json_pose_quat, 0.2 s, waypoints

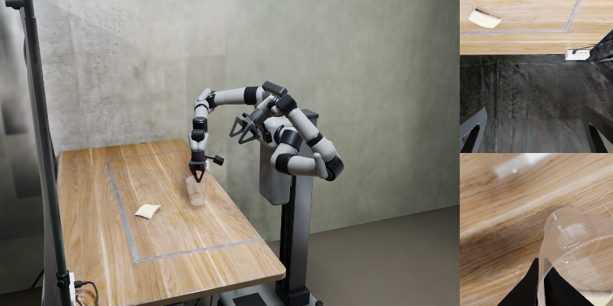R 410 36 106, 2 5 -100, 42 90 5, 5. L 320 250 351, 77 0 -64, 1 100 2, 90. Base. Camera 889 1672 849, -33 -88 -34, -93 36 0
{"right": {"position": [0.410, 0.036, 0.106], "rotation": [0.003, 0.218, 0.976, 0.026], "gripper": 0.005}, "left": {"position": [0.320, 0.250, 0.351], "rotation": [0.427, 0.007, 0.904, 0.006], "gripper": 0.090}, "base": [0.000, 0.000, 0.000]}

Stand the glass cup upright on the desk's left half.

{"right": {"position": [0.410, 0.039, 0.098], "rotation": [0.002, 0.217, 0.976, 0.026], "gripper": 0.000}, "left": {"gripper": 0.089}}
